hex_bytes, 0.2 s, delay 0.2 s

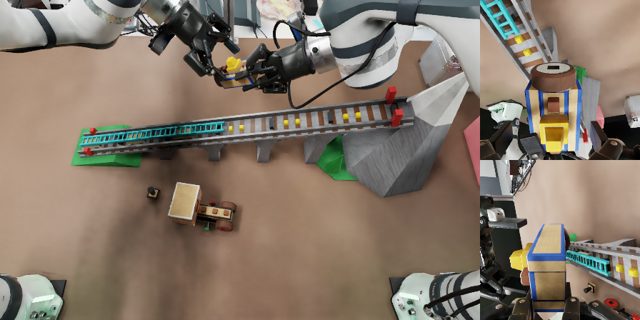R 23 533 481, -84 55 5, 54 83 -14, 32. L -9 525 522, 71 67 -23, 36 -6 93, 88. Camera 847, 2 89 45, 100 -3 0

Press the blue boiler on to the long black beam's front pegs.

800800800800800800FEF80280282C800800800020
